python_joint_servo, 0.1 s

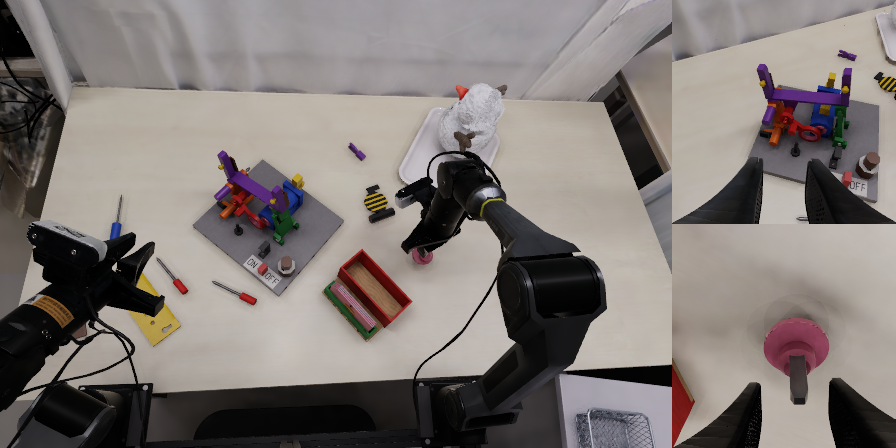R joints 6 108 -66 -3 62 -25, 306 -283 83, -14 -8 -99, 53 -85 -1, 35. L joints -27 35 -39 1 40 -2, 205 207 305, 78 -33 -54, -41 -91 -3, 22. Camera -3 0 859, 41 -11 -91, -2 -99 11
right.servo_j([0.104, 1.882, -1.159, -0.053, 1.089, -0.434])
right.gripper.move(0.035)
left.servo_j([-0.472, 0.614, -0.673, 0.024, 0.702, -0.033])
left.gripper.move(0.022)

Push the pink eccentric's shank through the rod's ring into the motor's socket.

right.servo_j([0.102, 1.894, -1.110, -0.062, 1.008, -0.435])
right.gripper.move(0.034)
